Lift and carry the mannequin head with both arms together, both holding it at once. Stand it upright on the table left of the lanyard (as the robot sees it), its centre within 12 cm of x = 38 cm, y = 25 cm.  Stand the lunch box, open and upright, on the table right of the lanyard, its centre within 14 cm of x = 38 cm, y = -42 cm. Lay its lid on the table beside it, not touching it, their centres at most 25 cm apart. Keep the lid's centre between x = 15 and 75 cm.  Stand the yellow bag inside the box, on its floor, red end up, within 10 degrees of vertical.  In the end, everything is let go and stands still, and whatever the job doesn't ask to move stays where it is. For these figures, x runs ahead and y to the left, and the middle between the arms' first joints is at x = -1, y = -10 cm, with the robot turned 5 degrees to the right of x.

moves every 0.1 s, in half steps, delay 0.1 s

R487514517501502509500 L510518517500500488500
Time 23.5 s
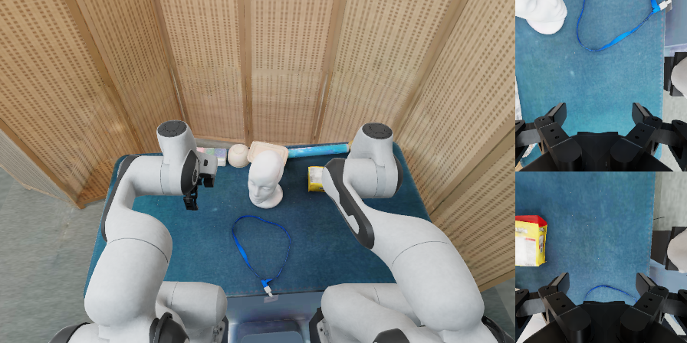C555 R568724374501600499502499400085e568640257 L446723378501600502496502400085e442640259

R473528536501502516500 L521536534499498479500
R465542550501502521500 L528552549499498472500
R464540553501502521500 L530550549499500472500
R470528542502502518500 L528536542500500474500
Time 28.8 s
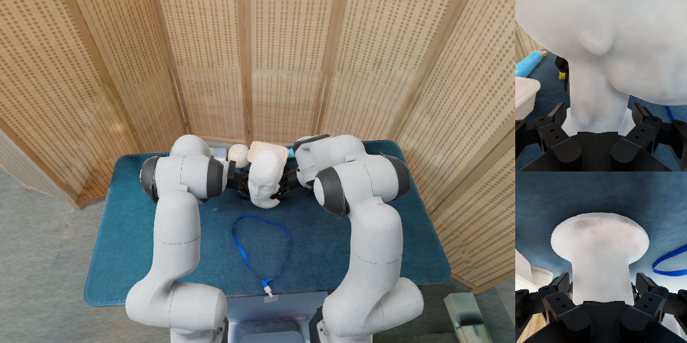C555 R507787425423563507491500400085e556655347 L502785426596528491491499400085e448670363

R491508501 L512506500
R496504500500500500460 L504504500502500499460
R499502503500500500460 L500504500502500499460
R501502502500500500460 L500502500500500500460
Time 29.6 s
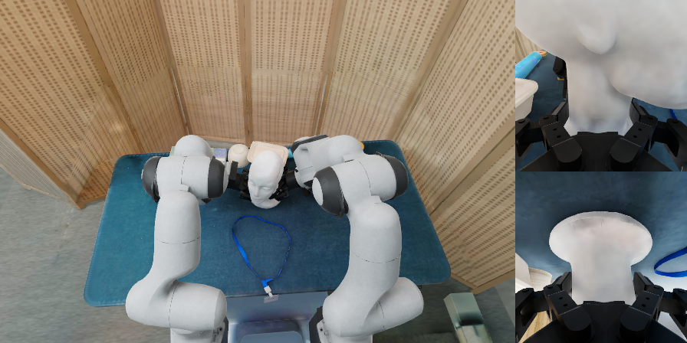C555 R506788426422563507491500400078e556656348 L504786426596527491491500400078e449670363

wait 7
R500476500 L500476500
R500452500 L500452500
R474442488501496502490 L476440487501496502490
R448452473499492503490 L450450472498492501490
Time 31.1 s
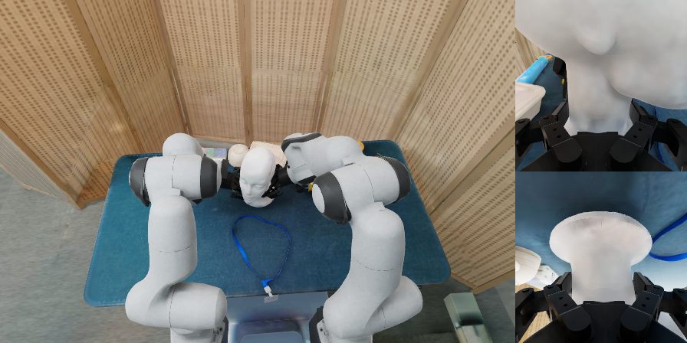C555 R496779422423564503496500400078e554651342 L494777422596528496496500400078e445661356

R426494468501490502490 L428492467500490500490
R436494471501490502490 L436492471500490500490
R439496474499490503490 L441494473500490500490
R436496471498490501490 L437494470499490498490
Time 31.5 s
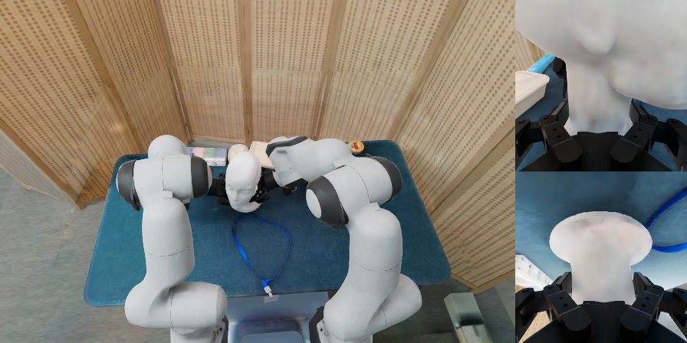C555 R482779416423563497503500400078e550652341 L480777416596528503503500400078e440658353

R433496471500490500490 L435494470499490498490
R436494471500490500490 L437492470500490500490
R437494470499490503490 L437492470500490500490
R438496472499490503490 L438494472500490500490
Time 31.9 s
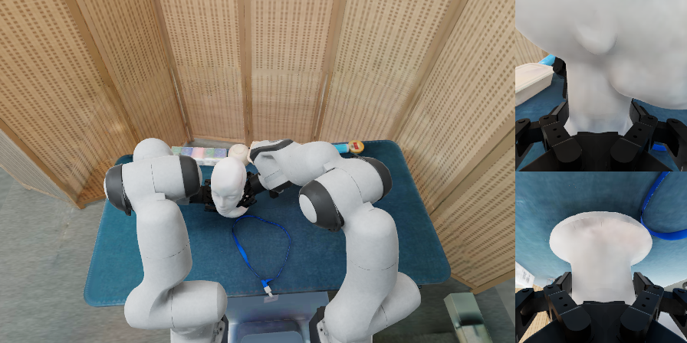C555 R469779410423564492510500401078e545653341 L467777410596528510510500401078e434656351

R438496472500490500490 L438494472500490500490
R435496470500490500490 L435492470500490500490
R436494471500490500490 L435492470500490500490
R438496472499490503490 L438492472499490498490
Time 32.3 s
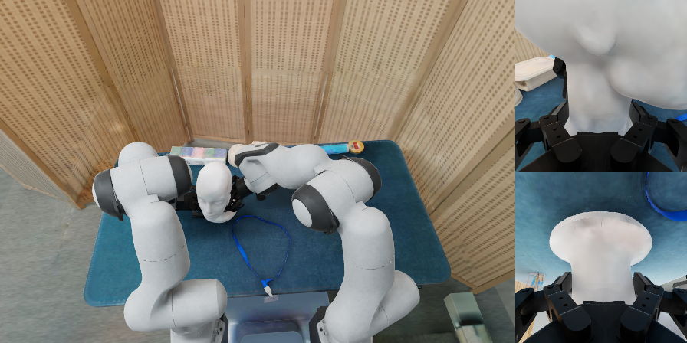C555 R455778405424564487517500402078e541655341 L453777405594528516517500401078e429654348

R438498472498490501490 L438494472499490498490
R438496472498490501490 L438492472499490498490
R437496473500490500490 L436492471502490499490
R437498470500490500490 L436492471502490499490
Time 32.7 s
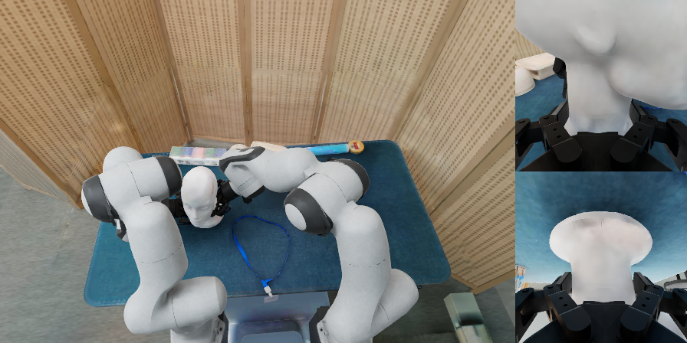C555 R442778399425563481524500403078e536658342 L440777399593528523524500403078e424654346

R438500472500492500490 L437494470499490498490
R442500475500492500490 L442494475501492497490
R455512481500494500490 L455506481501494497490
R469522488500496500490 L469516488501496497490
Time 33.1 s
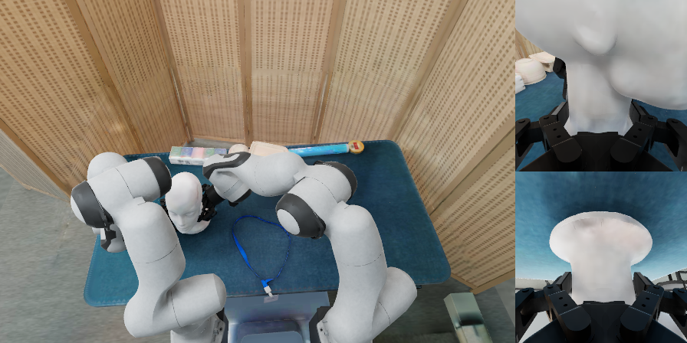C555 R429779393426563477530500405078e531661342 L427777393591528529530500405078e419655345

R481524493498496501490 L480518491499496498490
R491520496 L489514497
R497516499 L497510499
R503516501 L503510501
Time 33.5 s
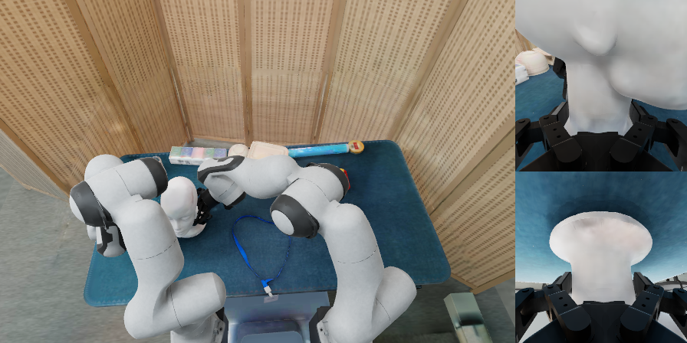C555 R426784392427563475532499405078e528665344 L423782392591529530532499405078e416658347

R503514501 L501508502
R500506500 L500500500
R500506500 L500500500
R502510499 L500504500
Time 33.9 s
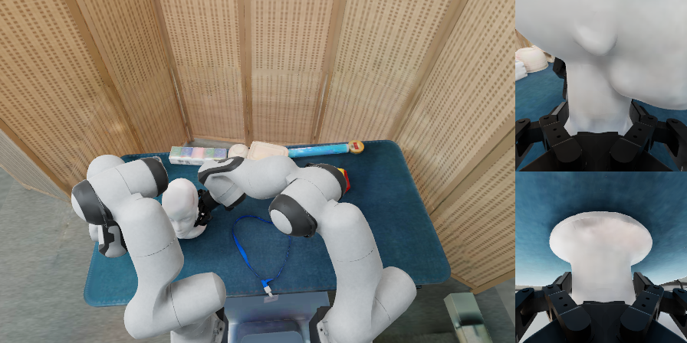C555 R426786392427563475532499405078e527667345 L424785392591529530532499405078e415660349

R502514499 L500508500
R500510500 L500504500
R500508500500500500514 L500502500500500500514
R500508500500500500507 L500502500500500500507
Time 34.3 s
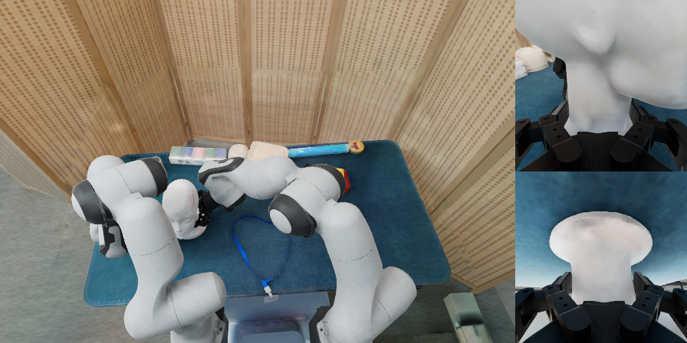C555 R426787392427563475532499405078e527668345 L424786392591528531532500405078e414661350

R500508500500500500507 L500502500500500500507
hold
R499490503 L501494497
R502494499 L501496497
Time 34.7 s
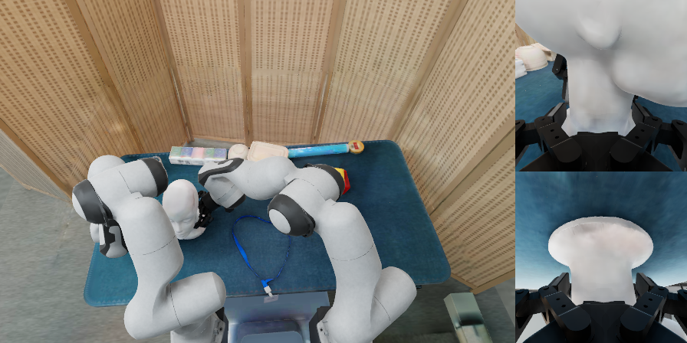C555 R426789392427563475532499405085e527668346 L424787392591528530532500405085e414662350

R503500498 L501496497
hold
hold
hold
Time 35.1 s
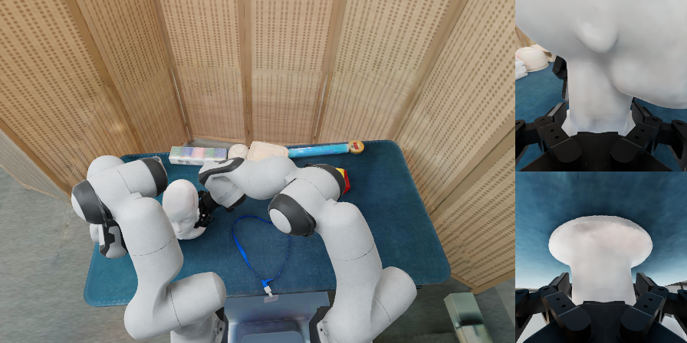C555 R426789392427563475532499405085e527668345 L424786392591528531532500405085e414661349

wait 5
R522480505 L473492491
R543462513 L445484482
R542466512 L448484485
R540472511 L454484486
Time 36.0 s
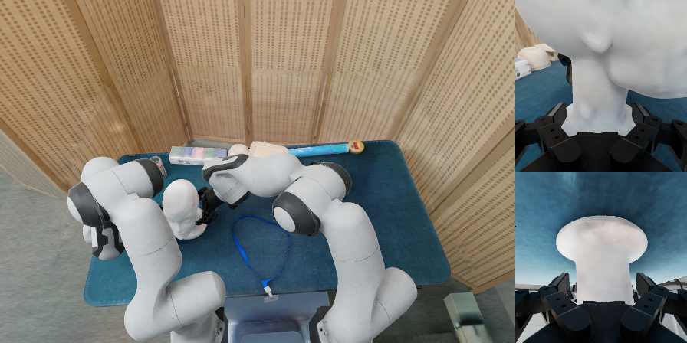C555 R431783394426563475532500405085e530664344 L417784389591528531532500405085e412661348

R541476510502498499500 L456486489
R555458518 L434478484
R543466513 L447482486
R541484517505496497476 L464482510498494501500
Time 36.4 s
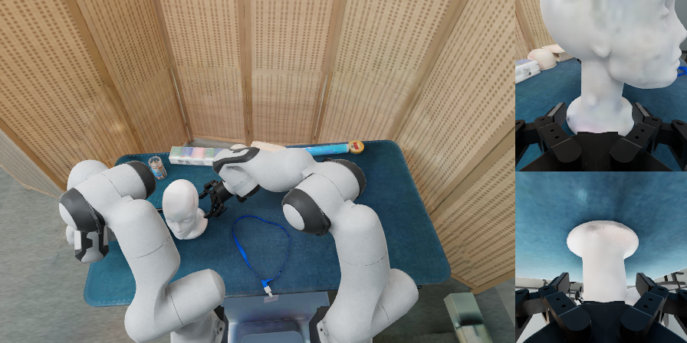C555 R440776398426563475532501405085e536658342 L406780386591528531533500405085e408661345

R546494526511492495476 L470476535498490504500
R561482538512492497480 L456462543497486507500
R544484522506494499489 L468472524498492504500
R540496520508494498500 L480478533498490504500
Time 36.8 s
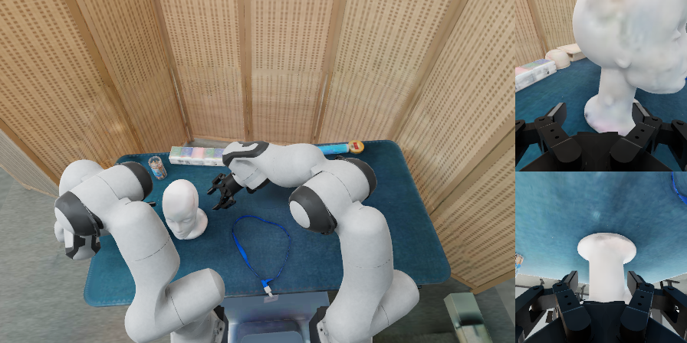C555 R450773404428565476537507407062e540655341 L398774392588531537539499408085e408658342

R543500528514492496500 L486478551498488504500
R559494543517490497500 L479464565498484508500
R546494528509492499500 L487472543497490507500
R539496525509492499500 L489478540496488505500
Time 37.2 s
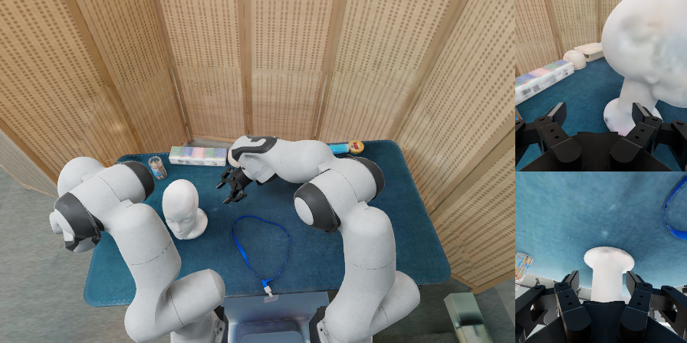C555 R460772410430569479542515410061e543654342 L394768401583535544547499412085e411655340

R543498532514490496500 L488474550495484503500
R558494544517490497500 L486462565494482506500
R543494528511494498500 L494470544496490505500
R539498525511494498500 L502474538495488503500
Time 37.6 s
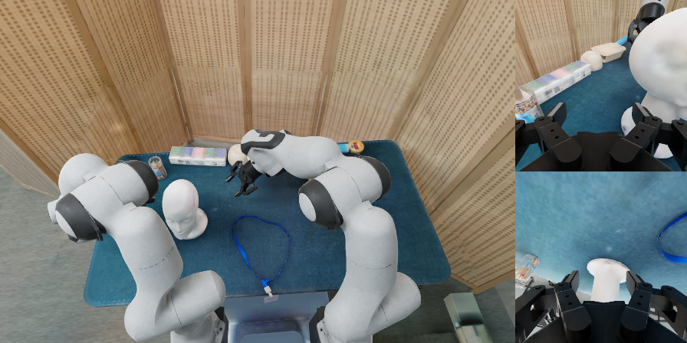C555 R470771417433571481548523415061e546654342 L392761411577539550555498417085e415651337

R544498529514490496500 L507468545493482500500
R559494543517490497500 L513454560489478502500
R544494529511492498500 L513468541492486502500
R537496526511492498500 L522476531491488501500
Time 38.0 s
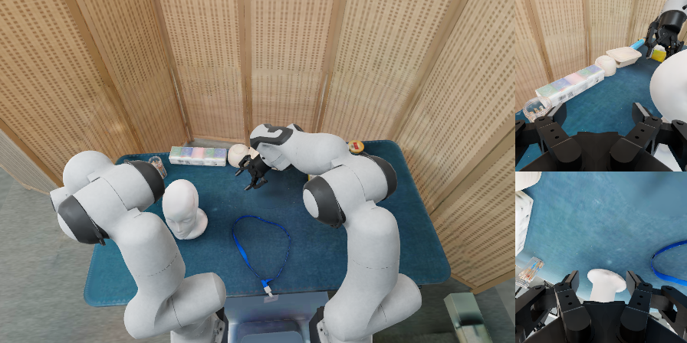C555 R480770424435574484553530421061e549653343 L393754421570543557565494424085e420646333

R542496530514490496500 L532470530488484496500
R560494545517490497500 L545456543486480497500
R544496529511492498500 L532468530490486499500
R536496527511492498500 L530482519489488497500
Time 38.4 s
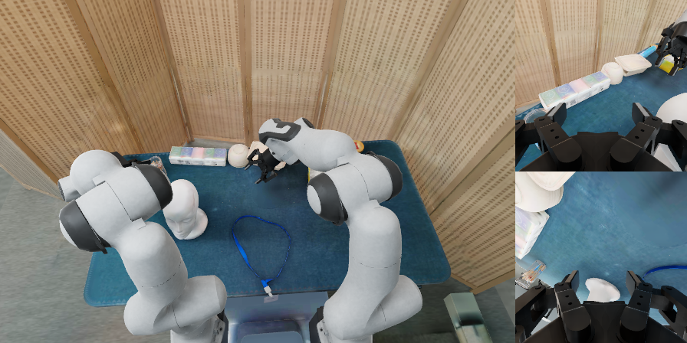C555 R489769431437577488559537428061e552653344 L399746428565547560573487432085e426641326

R540498534515490498500 L537482517487484494500
R559496546517490497500 L556468527485482495500
R544498529511494498500 L541478517489488497500
R536498527511492498500 L531488512490488495500
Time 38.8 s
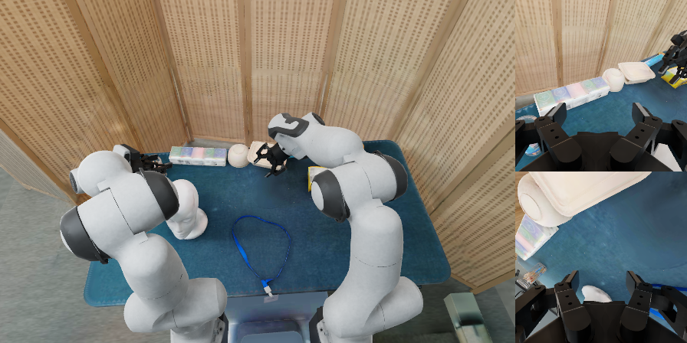C555 R499768438439579492564543436061e555654345 L408741432560551562579478442085e431637320

R541498533514490496500 L532492511487484494500
R562496547517490497500 L551484518485482495500
R543498532511492498500 L539488514489488497500
R536498527509492499500 L529496508488488496500
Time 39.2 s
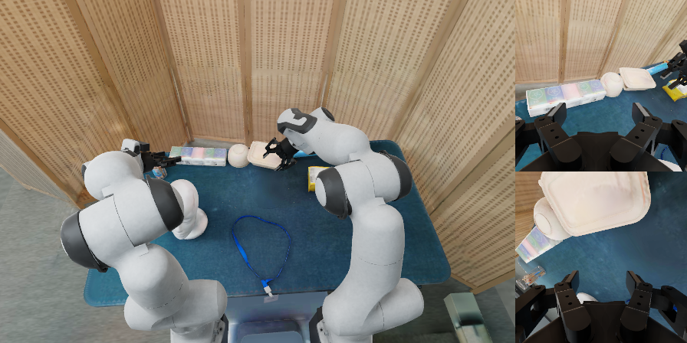C555 R509767445440580496569548445061e557654347 L416738435555554563583470453085e434635315

R540498534514490496500 L530498507487484494500
R559496546517490497500 L550490512485484495500
R542498530511494498500 L536492509489488497500
R536500527509494499500 L526500505488488496500
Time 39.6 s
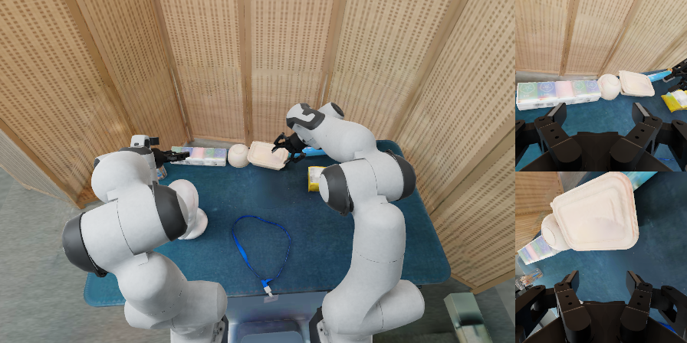C555 R519766452442581500573552455061e560656349 L423737437551558563586463465085e436634311

R543498535514490496500 L531502504487484494500
R562496547517490497500 L546498507484484493500
R542498530509494499500 L532498506489488497500
R526516531513490499500 L530502503488488496500
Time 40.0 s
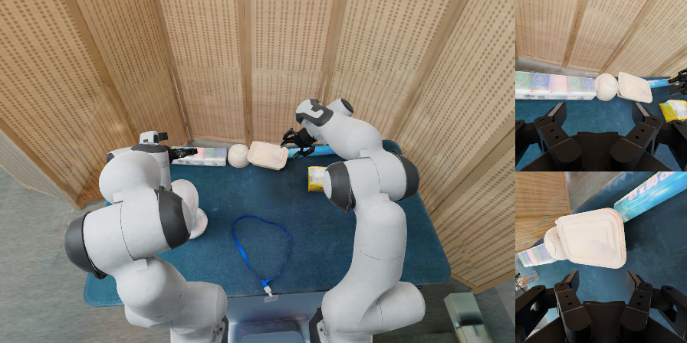C555 R529765459443582505576555464061e563658351 L430736438547562563588457478085e438634309

R525532541521486496500 L540504504481482493500
R532536544520490497500 L550500505482482494500
R510540524512492500500 L545498508483482496500
R483538510509494499500 L534502502484484493500
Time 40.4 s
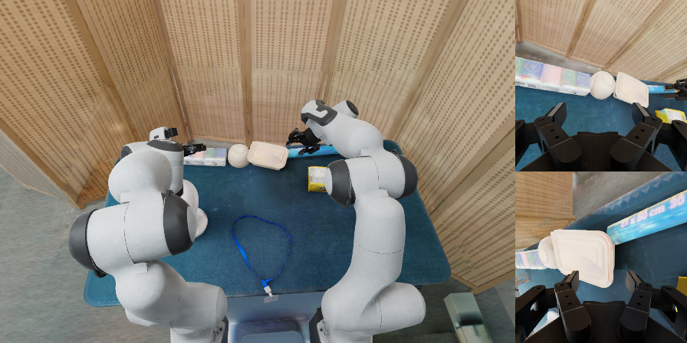C555 R535771466444582510579557477061e565662355 L437736439542568561587452494085e440634309

R473542505508496498500 L537504503485486495500
R484532505506498499500 L528502504489490497500
R498510504 L523502503492490498500
R502500503 L518502503491492496500
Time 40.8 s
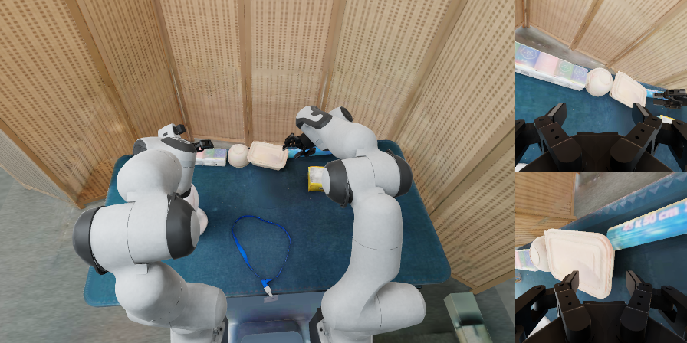C555 R531778467444582512580557482061e564665358 L444737440538572558586449507085e442634309

L520502502493492497500
L517502501493494497500
L515502502494494499500
L515504502493494500500
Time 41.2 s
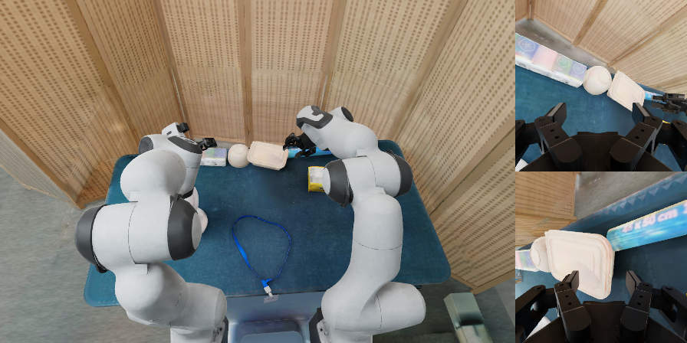C555 R531777467444582512580557483061e564665358 L447737440537573557584447514085e442634309

L515504502494494499500
L513504502
L506504501
L501504502
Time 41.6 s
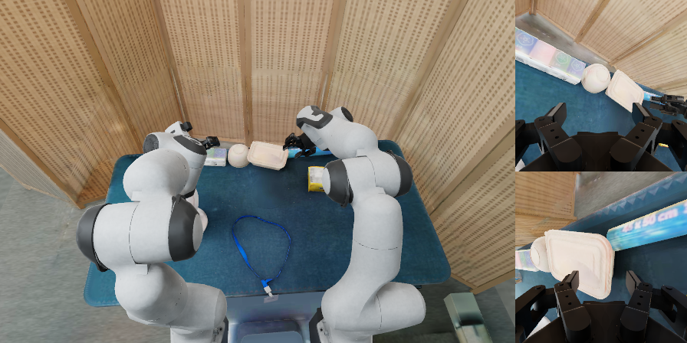C555 R531777467444582512580557483061e564665358 L449736440536575556583447518085e443634309

L501504502
L501504502
hold
hold
hold
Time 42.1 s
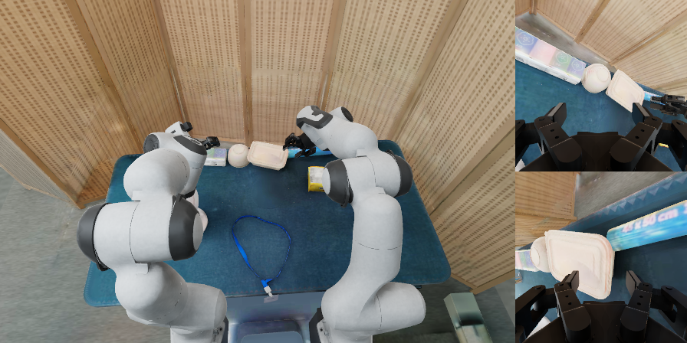C555 R531777467444582512580557483061e564666358 L450737440536575556583447518085e443634309

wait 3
R489514502
R479528501
R482526502
R488518503
R490510504
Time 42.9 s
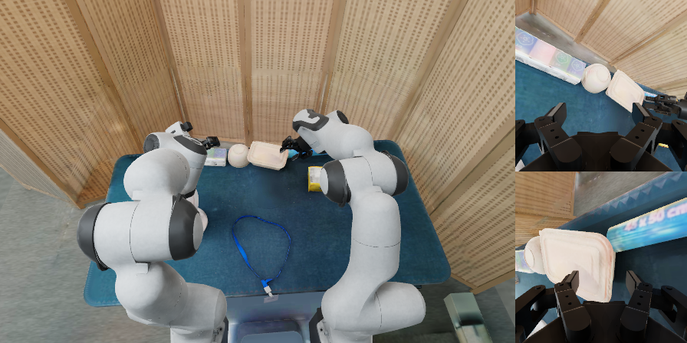C555 R528782467444582512580557483061e563668360 L450737440536575556583447518085e443634309

R488518503
R491516501
R495508503
R494504501
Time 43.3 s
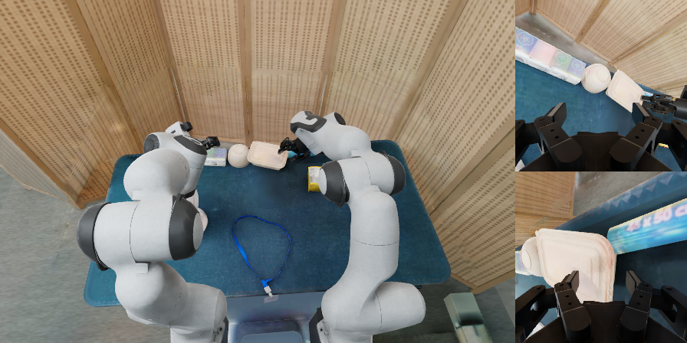C555 R526785467444582512580558483061e563670361 L450737440536575556583447518085e443634309

R492510502
R489514502
R490514504
R494506501500500500460
